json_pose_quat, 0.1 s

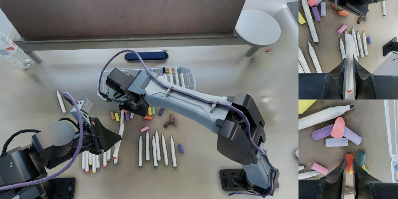R 263 19 20, 6 17 -98, 94 -35 0, 11. L 154 99 122, 47 -67 -57, -19 -71 68, 11. Camera 80 4 646, 35 -3 -94, -5 -100 1
{"right": {"position": [0.263, 0.019, 0.020], "rotation": [0.053, -0.818, -0.569, -0.074], "gripper": 0.011}, "left": {"position": [0.154, 0.099, 0.122], "rotation": [0.381, 0.887, 0.007, 0.261], "gripper": 0.011}}

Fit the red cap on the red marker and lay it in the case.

{"right": {"position": [0.250, 0.015, 0.084], "rotation": [0.125, -0.874, -0.461, -0.094], "gripper": 0.000}, "left": {"position": [0.122, 0.053, 0.135], "rotation": [0.519, 0.831, -0.007, 0.198], "gripper": 0.000}}
